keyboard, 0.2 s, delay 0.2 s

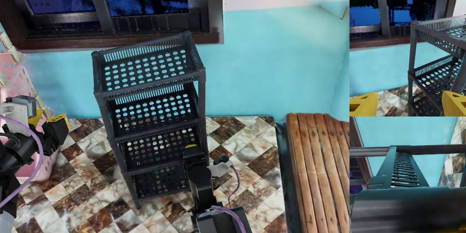R -58 868 660, -16 8 98, 1 100 -8, 32. L -354 563 562, 34 12 93, 94 -1 -34, 59. Camera 1060, -9 73 68, 99 13 0

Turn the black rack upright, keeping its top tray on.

R> z61
